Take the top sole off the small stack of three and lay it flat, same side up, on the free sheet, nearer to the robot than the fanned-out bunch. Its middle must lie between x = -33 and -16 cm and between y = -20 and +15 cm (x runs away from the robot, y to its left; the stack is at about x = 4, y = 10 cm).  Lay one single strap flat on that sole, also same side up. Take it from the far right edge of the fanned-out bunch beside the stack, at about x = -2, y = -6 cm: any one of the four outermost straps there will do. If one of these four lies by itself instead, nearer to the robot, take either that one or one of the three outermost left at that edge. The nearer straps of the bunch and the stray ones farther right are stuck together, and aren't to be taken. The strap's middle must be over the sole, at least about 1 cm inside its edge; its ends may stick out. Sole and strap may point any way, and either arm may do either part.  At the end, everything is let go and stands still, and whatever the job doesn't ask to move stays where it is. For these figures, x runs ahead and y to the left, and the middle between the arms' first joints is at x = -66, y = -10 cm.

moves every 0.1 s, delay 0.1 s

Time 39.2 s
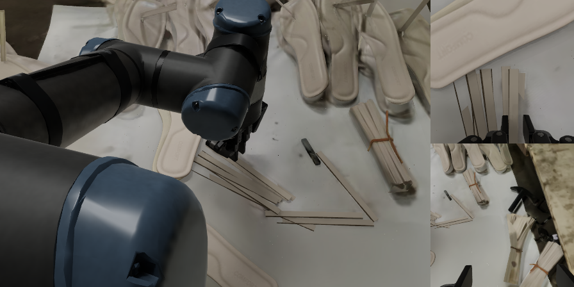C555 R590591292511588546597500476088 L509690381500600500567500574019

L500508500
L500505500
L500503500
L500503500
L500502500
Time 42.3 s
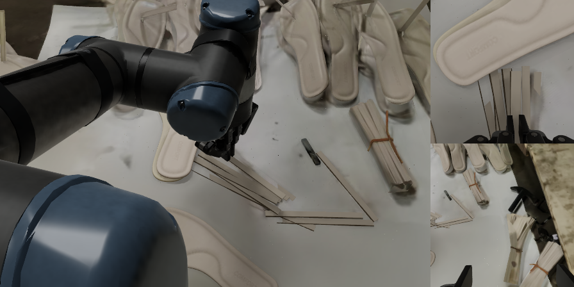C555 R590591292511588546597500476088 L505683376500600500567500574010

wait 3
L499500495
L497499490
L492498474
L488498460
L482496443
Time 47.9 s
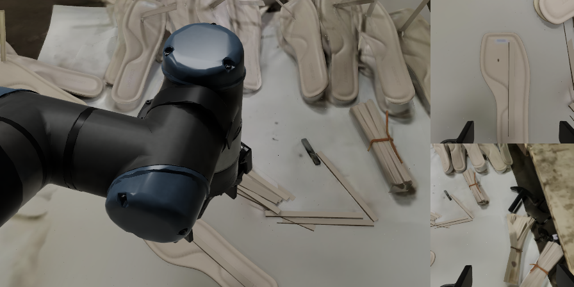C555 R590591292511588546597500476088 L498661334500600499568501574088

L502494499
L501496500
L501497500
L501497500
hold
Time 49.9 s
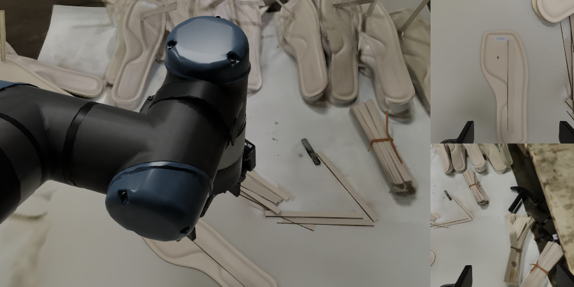C555 R590591292511588546597500476088 L499659333500600500568500574088

done
